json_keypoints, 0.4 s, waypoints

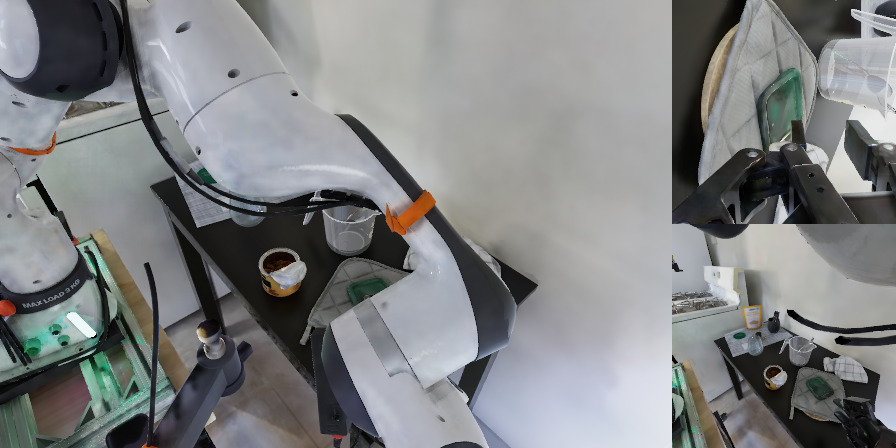R 380 -387 129, 43 72 -54, 28 46 84, 28. Camera 86 -670 691, 47 59 -66, 78 -63 -1
{"arm": {"points": [328.5, -474.2, 193.9, 373.4, -398.3, 109.0, 386.8, -376.2, 149.4]}}

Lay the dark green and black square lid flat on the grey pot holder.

{"arm": {"points": [327.5, -479.9, 199.6, 371.9, -403.8, 114.7, 385.3, -381.7, 155.1]}}
